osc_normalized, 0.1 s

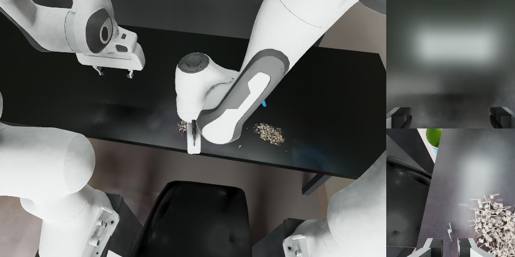R 282 56 47, 0 1 -100, 99 17 0, 14. L 415 323 136, -1 0 -100, 0 -100 0, 78. Camera -139 -1 707, 55 7 -83, 13 -99 0

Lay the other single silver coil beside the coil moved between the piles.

[0.000, 0.000, 0.000, 0.000, 0.000, 0.000, 0.60, 0.000, 0.000, 0.000, 0.000, 0.000, 0.000, -1.00]
